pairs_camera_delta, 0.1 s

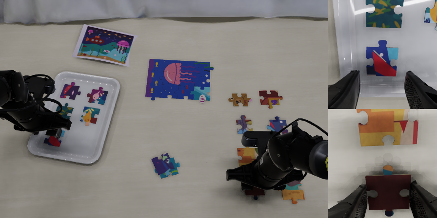R 218 180 731, -2 50 87, 100 2 2, 44. L -292 53 762, 3 43 90, 98 15 -10, 52. Camera 754, 0 -47 -88

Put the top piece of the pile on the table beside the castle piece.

R: position x=+2 y=+7 z=+7 rotation rx=-0.9 ry=+0.1 rz=+0.0 grip=-6 | L: position x=+0 y=+0 z=+0 grip=-1
